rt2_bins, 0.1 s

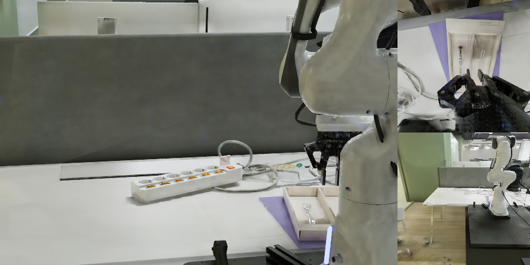R 417 -105 98, 2 1 -100, 18 98 1, 30. Camera -945 473 582, 95 -18 -25, -18 -98 0

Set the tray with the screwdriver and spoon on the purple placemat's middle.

0 128 128 135 128 128 128 167
